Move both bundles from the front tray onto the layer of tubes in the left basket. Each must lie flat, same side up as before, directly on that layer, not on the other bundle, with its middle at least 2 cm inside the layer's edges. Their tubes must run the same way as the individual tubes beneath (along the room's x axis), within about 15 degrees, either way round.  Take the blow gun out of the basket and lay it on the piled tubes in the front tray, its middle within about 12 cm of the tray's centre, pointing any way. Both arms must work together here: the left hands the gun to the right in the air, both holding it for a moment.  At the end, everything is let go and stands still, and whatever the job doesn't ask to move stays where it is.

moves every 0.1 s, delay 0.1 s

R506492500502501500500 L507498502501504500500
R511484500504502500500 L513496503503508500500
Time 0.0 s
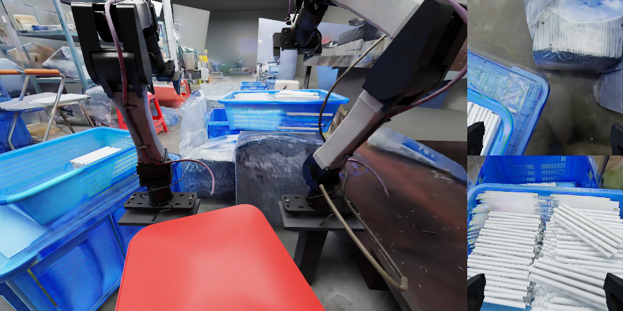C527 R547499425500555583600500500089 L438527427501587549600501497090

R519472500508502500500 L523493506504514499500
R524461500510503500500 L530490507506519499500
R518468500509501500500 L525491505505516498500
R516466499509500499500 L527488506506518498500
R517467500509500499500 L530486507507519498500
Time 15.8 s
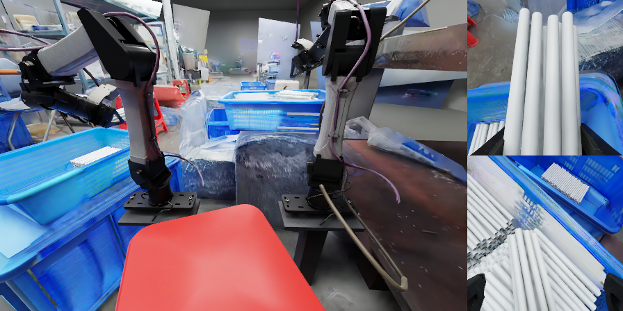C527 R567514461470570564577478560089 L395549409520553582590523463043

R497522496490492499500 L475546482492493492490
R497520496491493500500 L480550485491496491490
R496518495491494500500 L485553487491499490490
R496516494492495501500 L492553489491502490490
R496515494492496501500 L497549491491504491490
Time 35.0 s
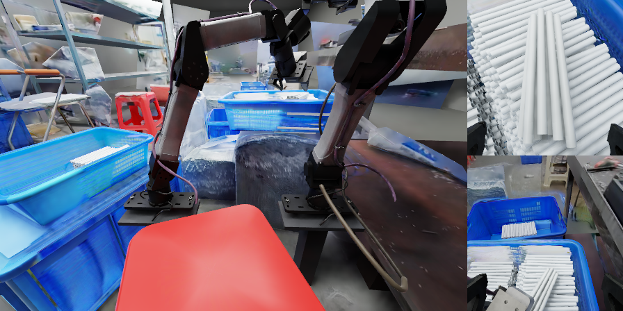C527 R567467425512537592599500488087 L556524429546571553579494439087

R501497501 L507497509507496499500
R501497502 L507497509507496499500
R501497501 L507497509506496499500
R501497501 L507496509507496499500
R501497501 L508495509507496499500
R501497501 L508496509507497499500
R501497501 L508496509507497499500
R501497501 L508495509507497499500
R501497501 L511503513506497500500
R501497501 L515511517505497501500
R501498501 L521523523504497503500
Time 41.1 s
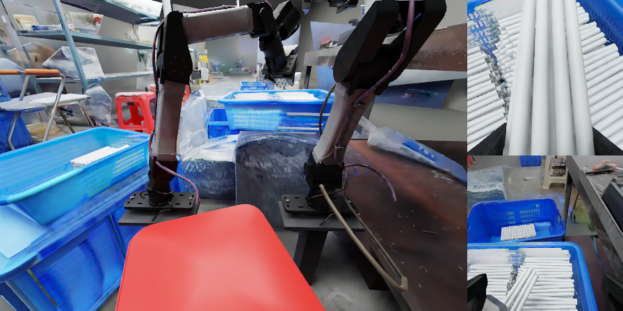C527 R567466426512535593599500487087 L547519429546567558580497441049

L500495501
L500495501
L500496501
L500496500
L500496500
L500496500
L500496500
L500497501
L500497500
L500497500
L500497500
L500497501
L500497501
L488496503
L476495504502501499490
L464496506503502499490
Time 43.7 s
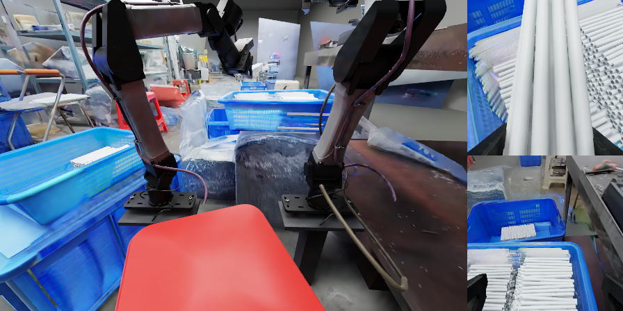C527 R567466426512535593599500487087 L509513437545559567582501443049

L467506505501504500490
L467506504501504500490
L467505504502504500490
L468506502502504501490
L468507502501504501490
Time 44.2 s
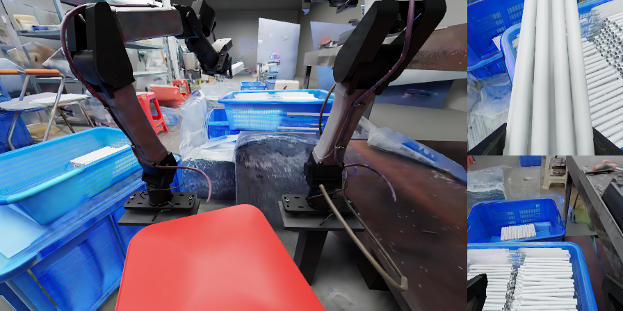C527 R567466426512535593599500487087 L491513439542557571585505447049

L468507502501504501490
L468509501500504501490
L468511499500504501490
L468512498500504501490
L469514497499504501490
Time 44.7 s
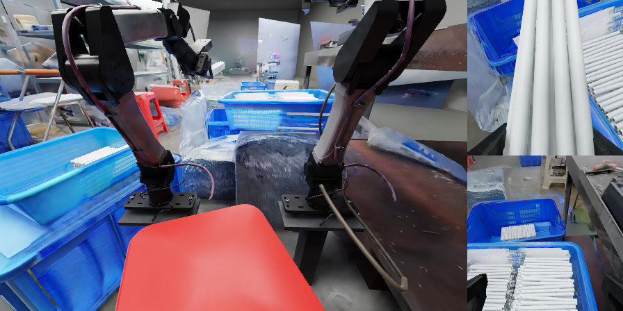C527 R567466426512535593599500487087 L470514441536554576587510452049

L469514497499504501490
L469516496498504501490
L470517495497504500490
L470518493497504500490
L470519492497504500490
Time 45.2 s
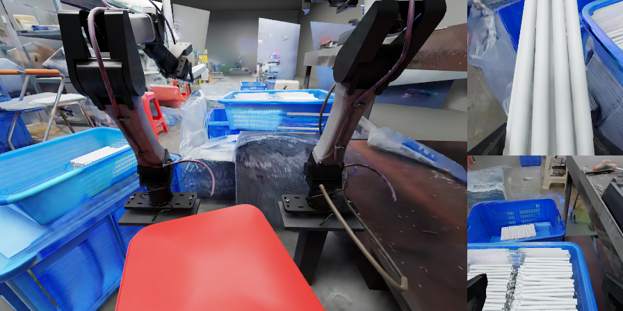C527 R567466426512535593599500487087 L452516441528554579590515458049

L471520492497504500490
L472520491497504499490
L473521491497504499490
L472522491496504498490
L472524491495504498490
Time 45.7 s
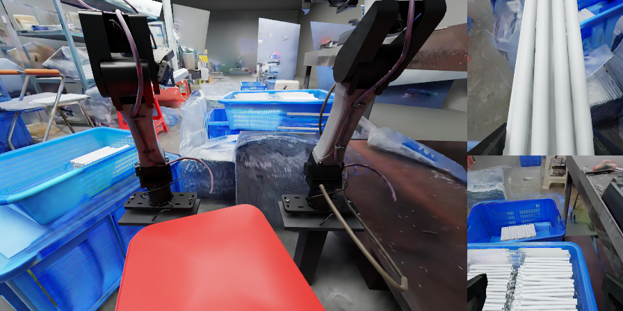C527 R567466426512535593599500487087 L434520438520555581591520464049

L472527491495504497490
L473527491495504497490
L474528489496504496490
L474528489496504495490
L475529488496504495490
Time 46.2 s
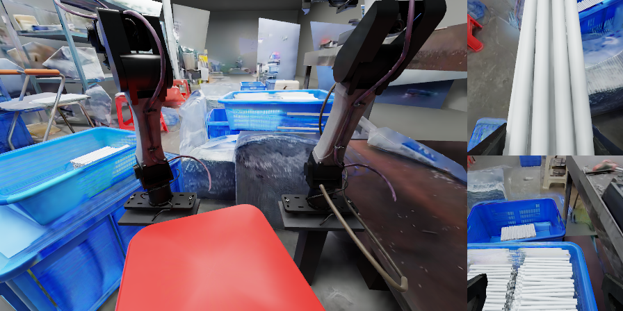C527 R567466426512535593599500487087 L417526434512558580592524469049

L475529488496504494490
L476530487496504494490
L477529487497503493490
L477528486497503493490
L477528486498503492490
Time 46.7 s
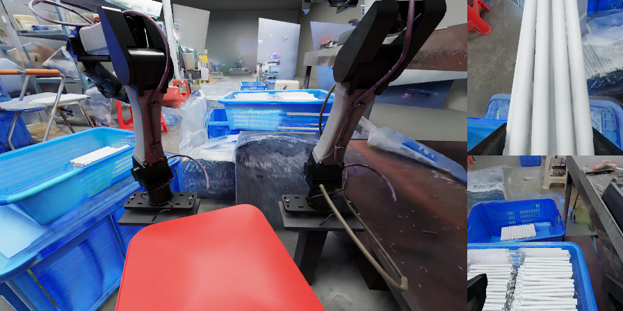C527 R567466426512535593599500487087 L401535428507563578592525472049

L477528487498503492490
L477525488499503492490
L476522489500503492490
L475519489501503493490
L474518489501503493490
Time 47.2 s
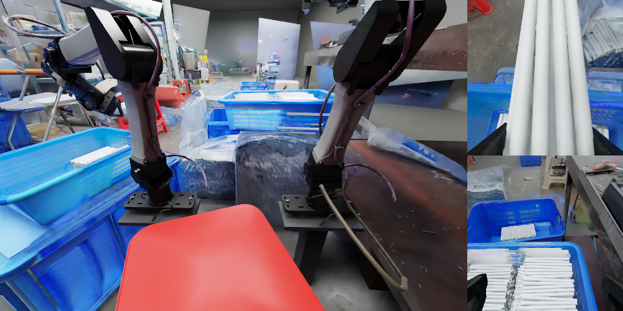C527 R567466426512535593599500487087 L386545421505567574594523473049

L475519489501503493490
L476519490502503492490
L476521490502503491490
L477524490502504491490
L478525491502504490490
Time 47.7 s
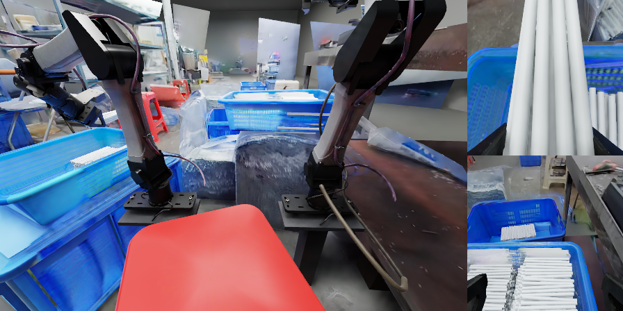C527 R567466426512535593599500487087 L371553415503570571593524473049

L484531493501505488490
L490536494500506486490
L494539495500506485490
L501541496499506484490
L506538498499506484490
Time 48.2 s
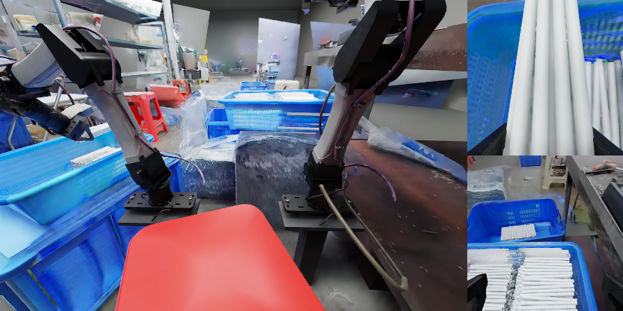C527 R567466426512535593599500487087 L361566412510573568593518467049

L510534499498505484490
L511524499499504486490
L513521499499503486490
L514518500500502486490
L514519500500501486490
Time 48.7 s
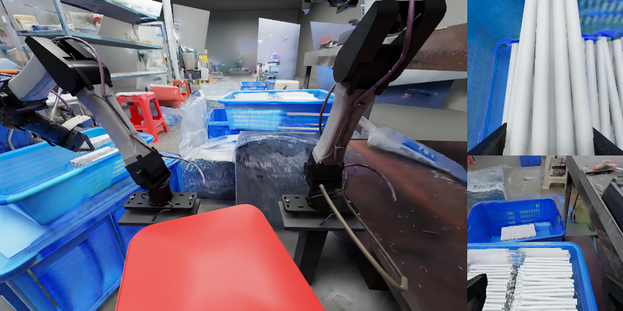C527 R567466426512535593599500487087 L360575411517574565592513462049

L515519501500501486490
L514516501500500486490
L514516501500500486490
L514516501500500487490
L514516502500500487490
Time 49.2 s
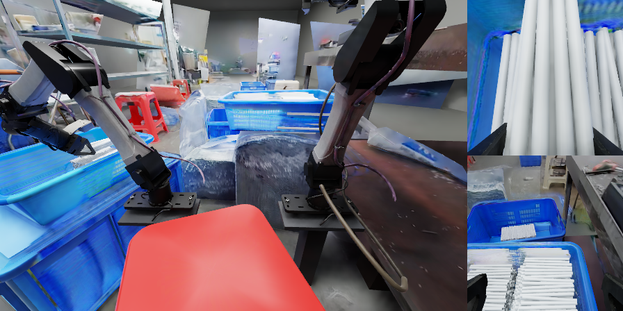C527 R567466426512535593599500487087 L360579411519575563592509461049

L514515502501500487490
L513514502501500487490
L513512502501499488490
L513510502501499488490
L513508502501499489490
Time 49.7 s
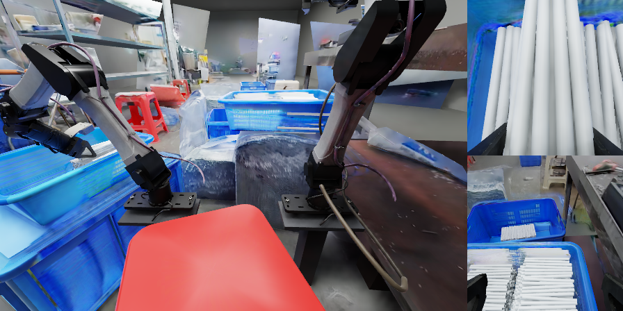C527 R567466426512535593599500487087 L360581411520575563592508461049

L514508502501499488490
L514508502501499488490
L514508502502499488490
L514508501502499488490
L514508502502499488490
L515508502501500488490
L515508502501500488490
L515508502501499488490
L515508502502499488490
L515508502502499488490
L515508502502499488527
L515508502502499487527
L516508502501499487523
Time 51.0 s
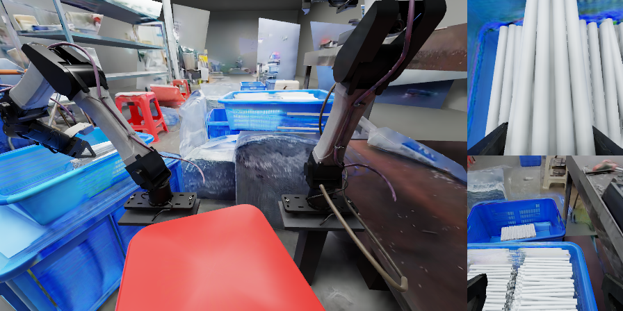C527 R567466426512535593599500487087 L360581411520576562592509461074

L516508502501499487500
L516508502502500487500
L516508502502499487500
L511497501501500491500
L506486501500500495500
L504475501499495497500
L504468500498490497500
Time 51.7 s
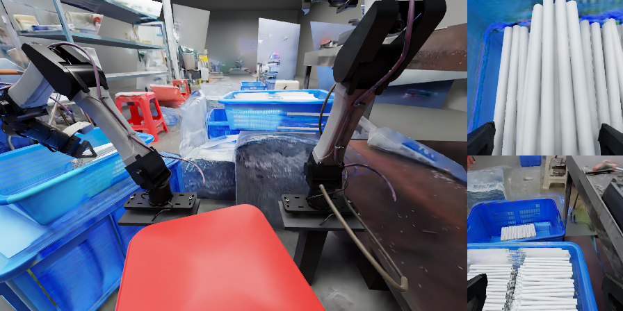C527 R567466426512535593599500487087 L358579411518576562591511461074

L508467497498483494500
L509472496498477491500
L512485493498473487500
L512494490498471484500
L510500488498471485508
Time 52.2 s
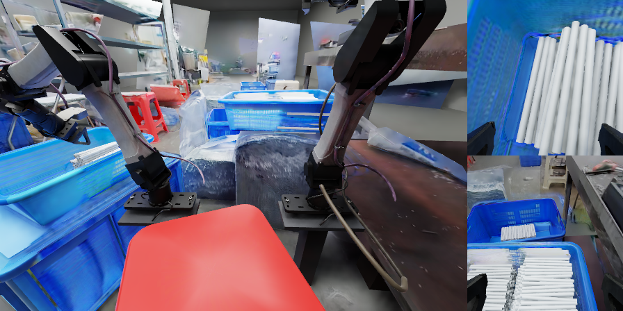C527 R567466426512535593599500487087 L357566409499579562598513484074

L509501486498470486508
L507503483499470487505
L506505480499469488500
L504508478499469489500
L504510477499469489500
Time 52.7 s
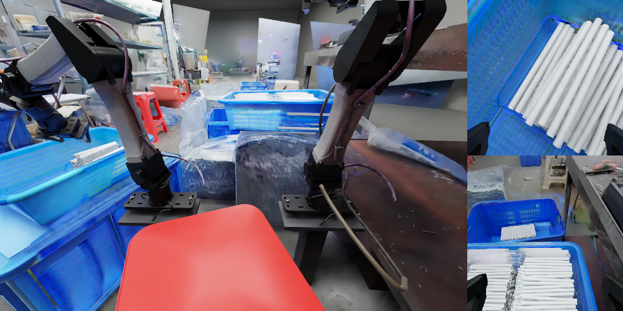C527 R567466426512535593599500487087 L358564402484581556598507518083

L504510477500470489500
L503510476500470490500
L504510476500470490500
L504511477500470490500
L504511477500470490500
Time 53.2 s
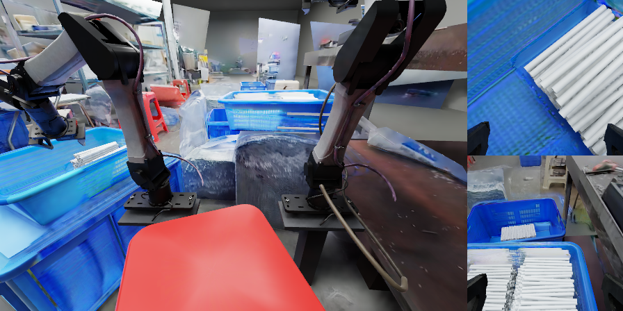C527 R567466426512535593599500487087 L358565393469584545586504551083

L505512476500469490500
L505512476500469490500
L505512475500469491500
L505513475500469491500
L506513474500469491500
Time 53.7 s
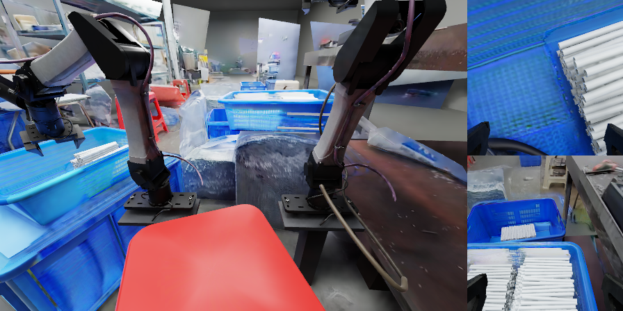C527 R567466426512535593599500487087 L357566386460586532566502575083

L506513474500469491500
L506513474499469491500
L507513474499469491500
L508514474500469491500
L509515473500469490500
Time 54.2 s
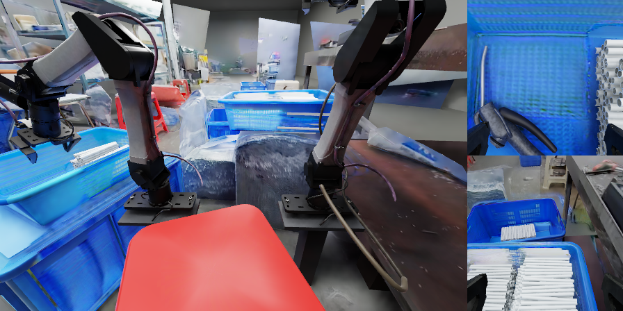C527 R567466426512535593599500487087 L356567377454588514533502594083

L511515473500469490500
L512515473499469489500
L512515474499470489500
L510514480500477490500
L508513482500479491500
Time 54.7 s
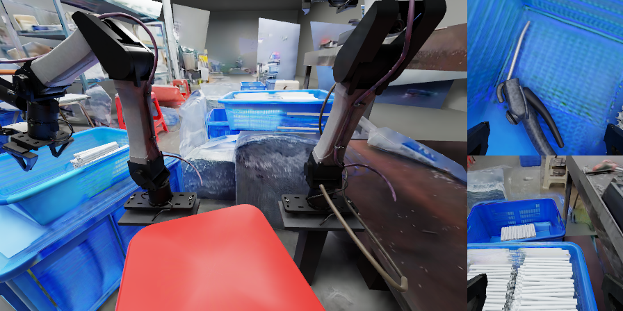C527 R567466426512535593599500487087 L357568368456590499501502600083

L507514484500481491500
L507514486500483491500
L508514486499484491500
L508513487499485491500
L508513489499487492500
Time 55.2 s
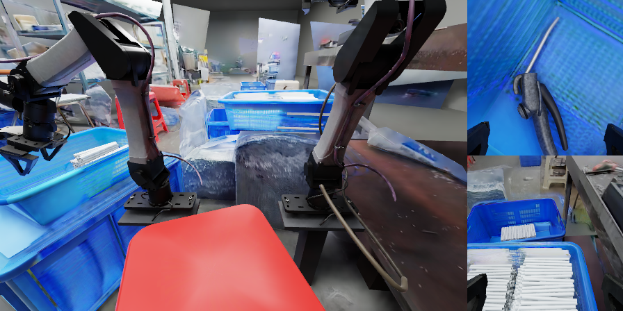C527 R567466426512535593599500487087 L357568364459591491483502599083

L508513489500488492500
L508513490500489492500
L508513490500490491500
L508512492500492491500
L508512493499493492500
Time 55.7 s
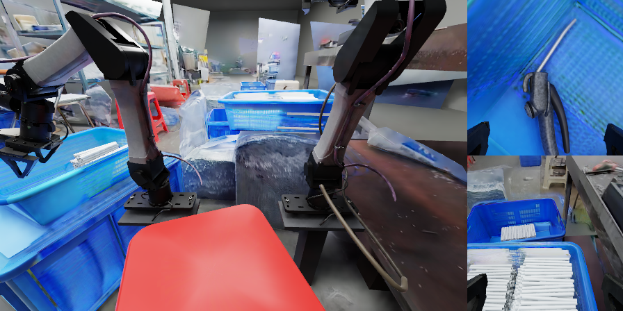C527 R567466426512535593599500487087 L357568362460591487474502596083

L509512494499494492500
L508513495499495492500
L508513496500496492500
L508513497500497492500
L508512497500497493500
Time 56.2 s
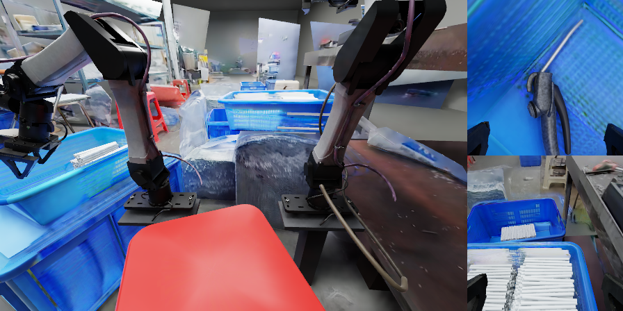C527 R567466426512535593599500487087 L357569361461591486470502596083

L508512497500498493500
L508512497500498493500
L508512497500498493500
L508512497500498493500
L508512497500498493500
L507511498500498493500
L506508499500498495500
L503503500500499497500
hold
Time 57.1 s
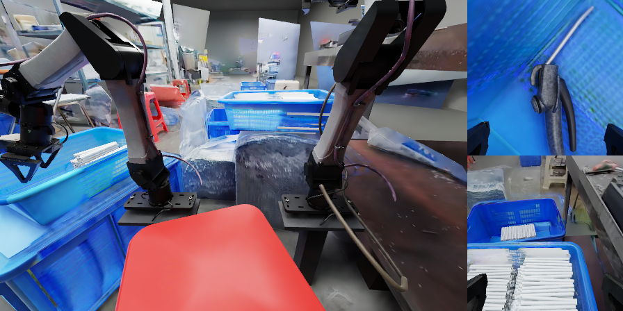C527 R567466426512535593599500487087 L359572360467593485469504595083

hold
hold
hold
L500512501501499496500
L499524502501499493500
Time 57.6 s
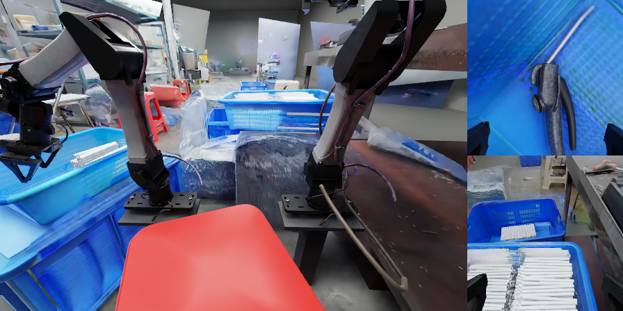C527 R567466426512535593599500487087 L359572360468593485469505595083

L500538503502499489500
L499543504503498487500
L498537505504498490500
L496534505504499493500
L496533505503499496500
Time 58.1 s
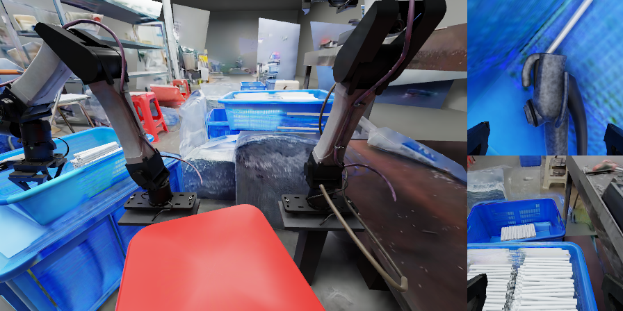C527 R567466426512535593599500487087 L359587360484597484468510594083

L496529504503500498500
L498527504
L501520503
L504517503502500498500
L506513502502500498460
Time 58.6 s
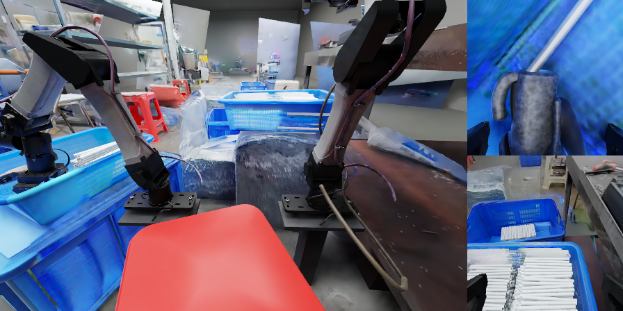C527 R567466426512535593599500487087 L357595361485598485467509594083

L507511502502500497460
L508510502501500497460
L508509502501500497460
L508509502501500497464
L508508502501500497465
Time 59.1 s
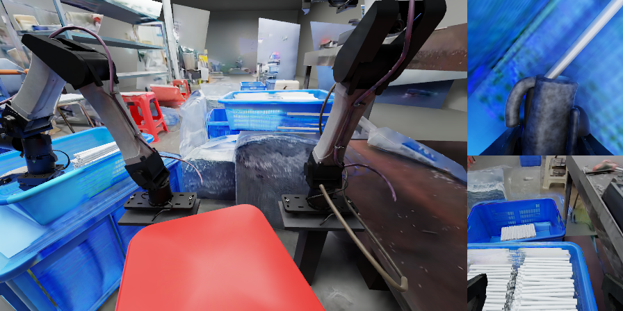C527 R567466426512535593599500487087 L356596361485598485467509594036

L509508502501500497465
L508498502501500498490
L507487502501500500490
L506470503501500502490
L505453503502500504490
L501447503502501506490
L499450504502501507490
L502466503501501504490
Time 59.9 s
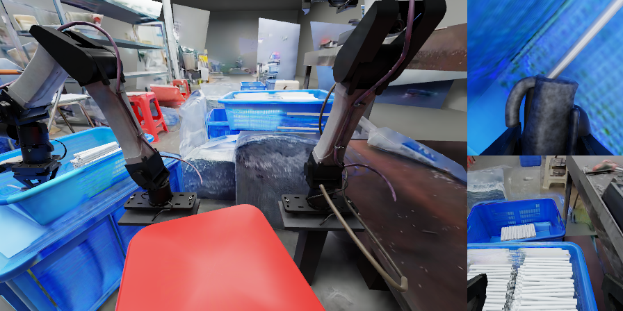C527 R567466426512535593599500487087 L356583361480597486466507594036

L506479503
L506487503
L504489503
L501489503501501503490
L500489503501501503490
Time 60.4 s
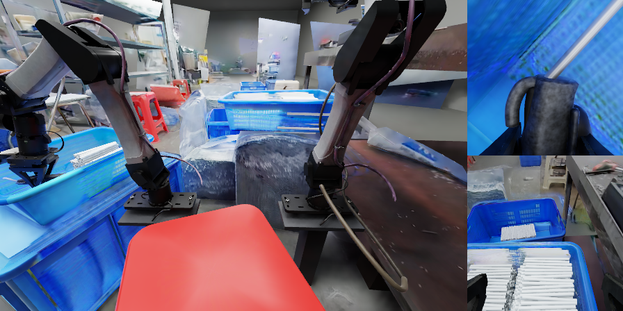C527 R567466426512535593599500487087 L357581361482597486467508594036

L500489503501501504490
L500489503501501504490
L500489503501501504490
L500489503501501503490
L500490503501501503490
L500492502
L500494502
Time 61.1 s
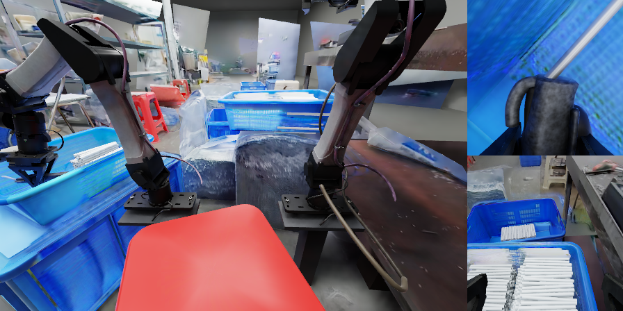C527 R567466426512535593599500487087 L357579361481597486466507594036

L501494503
L501494503
L501494503
L500494502
L501494502
L501495502
L501497502
L501498502
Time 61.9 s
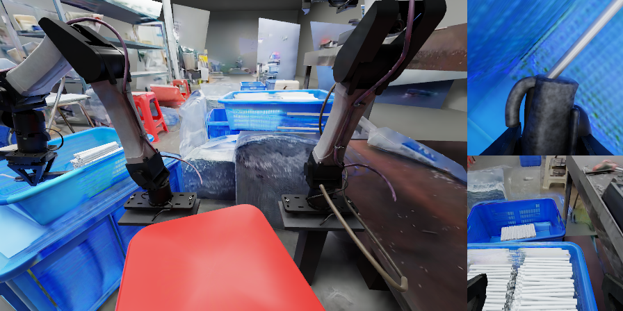C527 R567466426512535593599500487087 L357578361480597486466506594036

L501498502
L501497501
L501498502
L501498501
L501498501
L501498502
L501498502
L501498501
L501498501
L501486501501500502490
L502475501501500503490
L502461501501499505490
L501451502501499507490
L502455502501499507490
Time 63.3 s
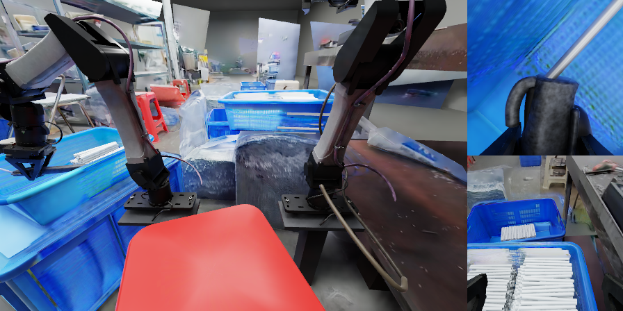C527 R567466426512535593599500487087 L357569361476596487465504594036

L509460507501500506490
L515464512502501505490
L517465515502502505490
L520467520504503506490
L523470525506504507490
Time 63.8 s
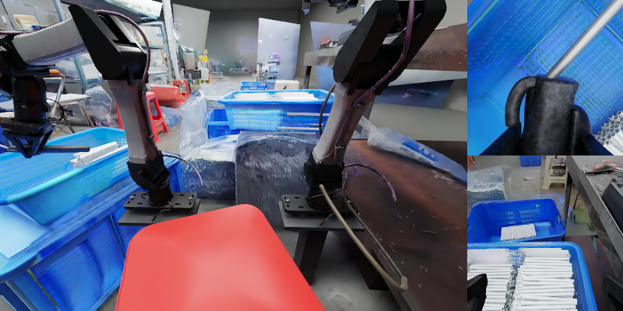C527 R567466426512535593599500487087 L362554365467594489467499594036

L525476527507505507490
L527482530509506505490
L529489531509507503490
L529492531509507502490
L529492532509508502490
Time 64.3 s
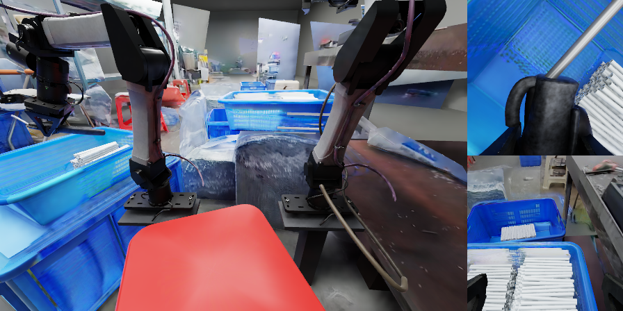C527 R567466426512535593599500487087 L372545375458591500475489596036

L529490533510509503490
L527490532510509503490
L527490532510510502490
L527489533510511501490
L527490533510511500490
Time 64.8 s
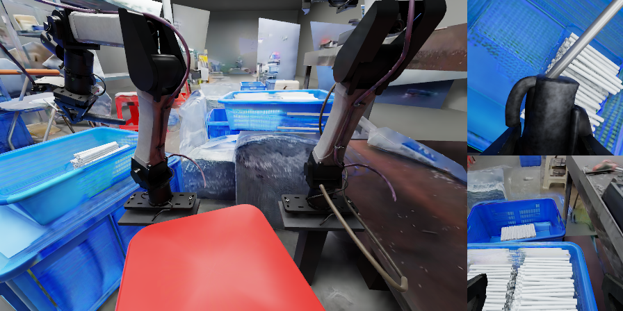C527 R567466426512535593599500487087 L385538388453587517491476597036

R494503501499498499500 L527489533510512500490
R489505503498496497500 L528487534511513500490
R487508504497495495500 L527486534511513500490
R482511505496492493500 L528484534512513499490
R479514505496491491500 L528482534512513499490
